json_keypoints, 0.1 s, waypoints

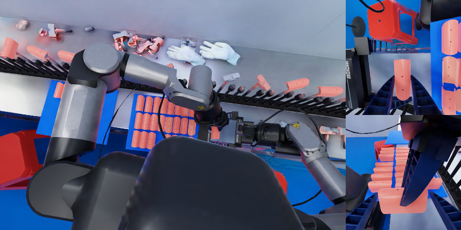R 240 -133 100, -8 91 -41, 100 9 0, 99. L 245 -127 123, -22 -41 -89, -7 91 -40, 30. Camera 122 20 864, 18 4 -98, 23 -97 0
{"right": {"points": [249.5, -241.9, 148.9, 180.6, -137.9, 99.9, 299.5, -127.6, 100.1]}, "left": {"points": [271.8, -78.3, 228.7, 243.2, -104.3, 112.4, 246.5, -150.2, 132.7]}}

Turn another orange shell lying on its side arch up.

{"right": {"points": [250.2, -241.7, 149.4, 181.2, -137.9, 100.0, 300.3, -127.4, 100.6]}, "left": {"points": [272.4, -73.2, 234.3, 244.2, -101.4, 118.8, 247.2, -142.9, 137.2]}}
